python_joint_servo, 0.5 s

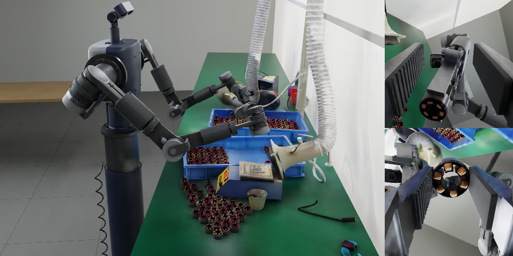R joints -42 84 76 -60 88 96 77, 546 2 307, -16 94 -31, -83 -30 -46, 33. L joints -116 -91 102 -95 -84 64 -10, 595 46 343, 24 -97 9, -37 -1 93, 46. Camera 522 -1776 869, -10 93 -34, 99 10 0
right.servo_j([-0.726, 1.461, 1.322, -1.053, 1.541, 1.667, 1.341])
right.gripper.move(0.033)
left.servo_j([-2.017, -1.595, 1.782, -1.654, -1.474, 1.115, -0.176])
left.gripper.move(0.046)

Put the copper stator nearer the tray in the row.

right.servo_j([-0.778, 1.510, 1.519, -0.907, 1.640, 1.621, 1.433])
right.gripper.move(0.026)
left.gripper.move(0.047)
